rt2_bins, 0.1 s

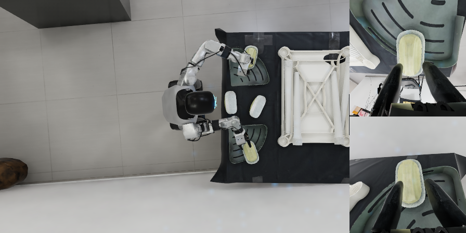R 308 -267 87, 34 -88 -35, -94 -27 -23, 38. L 357 225 111, 29 9 -95, -91 33 -25, 38. Camera -5 -26 1987, -4 -2 -100, 99 -9 -4

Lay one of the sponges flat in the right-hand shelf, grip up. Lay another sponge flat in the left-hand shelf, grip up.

0 128 128 128 128 128 128 130 128 128 128 128 128 128 132
